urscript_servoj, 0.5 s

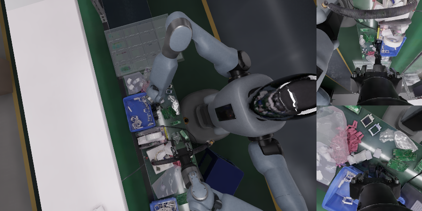R joints -114 -65 50 109 -42 29 -11, 419 -190 49, 8 4 -100, -50 86 -1, 27. L joints 80 41 -59 -115 90 -16 -52, 358 50 368, 0 -71 -70, 100 0 0, 45. Camera 436 -23 1200, -4 -13 -99, -96 27 0
servoj([-1.9910, -1.1306, 0.8800, 1.8969, -0.7270, 0.5021, -0.1975]) # right
rq_move(189) # right
servoj([1.4008, 0.7087, -1.0363, -2.0066, 1.5626, -0.2825, -0.9013]) # left
rq_move(144) # left

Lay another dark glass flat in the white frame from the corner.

servoj([-2.0182, -1.1346, 0.8802, 1.8854, -0.7326, 0.4837, -0.1984]) # right
rq_move(193) # right
